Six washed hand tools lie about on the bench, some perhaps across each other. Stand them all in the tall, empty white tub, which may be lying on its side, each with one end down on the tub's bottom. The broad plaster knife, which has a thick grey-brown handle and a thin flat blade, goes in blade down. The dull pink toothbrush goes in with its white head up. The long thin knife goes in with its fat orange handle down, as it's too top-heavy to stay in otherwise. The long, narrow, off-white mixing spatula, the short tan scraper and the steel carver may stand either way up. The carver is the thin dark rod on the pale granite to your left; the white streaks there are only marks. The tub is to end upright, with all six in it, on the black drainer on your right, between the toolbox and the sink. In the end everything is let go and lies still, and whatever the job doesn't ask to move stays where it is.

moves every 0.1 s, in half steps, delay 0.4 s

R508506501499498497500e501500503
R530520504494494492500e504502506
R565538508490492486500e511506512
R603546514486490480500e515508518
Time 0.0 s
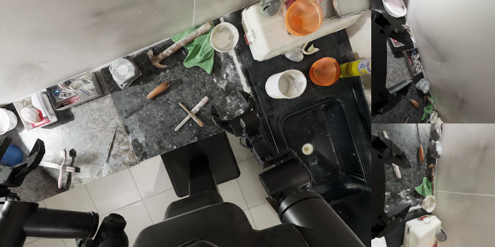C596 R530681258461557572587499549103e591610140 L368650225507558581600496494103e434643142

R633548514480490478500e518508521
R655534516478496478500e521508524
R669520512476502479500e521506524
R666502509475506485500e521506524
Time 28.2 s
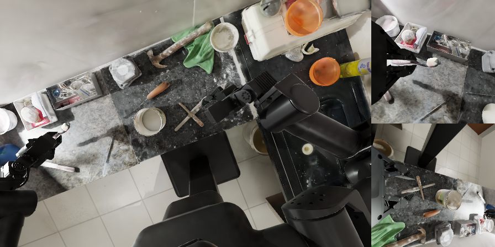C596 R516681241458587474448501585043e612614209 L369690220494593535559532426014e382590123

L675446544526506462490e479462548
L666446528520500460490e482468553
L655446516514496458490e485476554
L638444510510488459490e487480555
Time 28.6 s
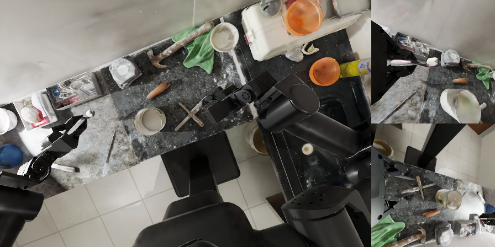C596 R516681241458587474448501585043e612614209 L404680237518580557557539428014e377581130

L619448505505482461490e490484558
L604456500500480464490e492490559
L585466493493476466490e495494558
L570478488490474469490e498498554
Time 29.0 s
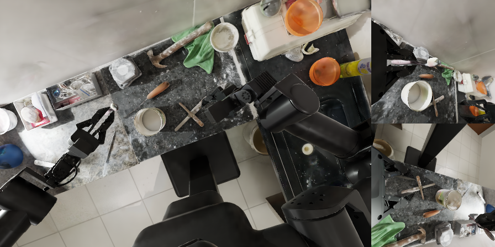C596 R516681241458587474448501585043e612614209 L434667243536563569572529437014e374575140

L556488484486474474490e499502551
L546498478483476477490e501504547
L536502476481478481490e502506543
L528510474480478485490e503508539
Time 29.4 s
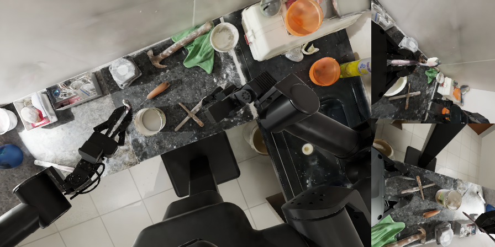C596 R516681241458587474448501585043e612614209 L451658244536555576588508453013e373573151

L522512474483480488490e505510535
L517514474484484490490e504508531
L513514475485488495490e504506525
L511510481489492496490e503506516
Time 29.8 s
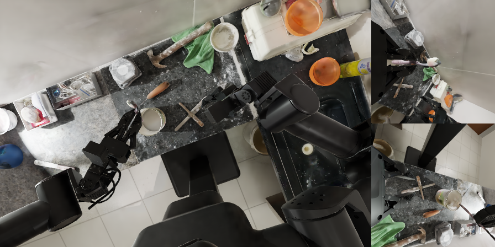C596 R516681241458587474448501585043e612614209 L457659240529560575595490471013e373574160

L508504488492496497490e501504509
L504502495e501502504
hold
hold
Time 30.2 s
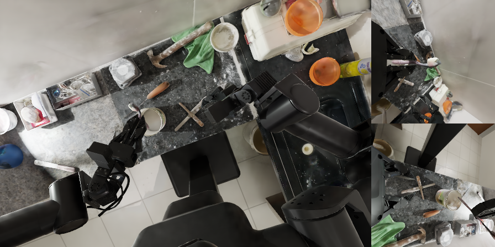C596 R516681241458587474448501585043e612614209 L459661236525565571597483482013e374576164

hold
hold
hold
hold
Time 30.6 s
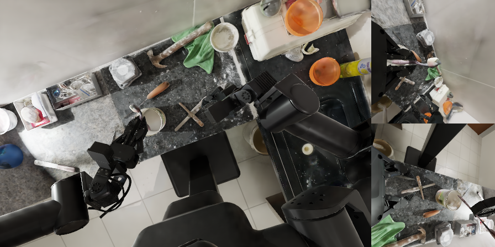C596 R516681241458587474448501585043e612614209 L459661235525567570597482483013e374577165

L500508500e500508500
L503522499e503522497
L502540494e505538493
L502554488e506548489
L499554485e505544485
L499540485e505532487
L499520491e503514492
L499506497
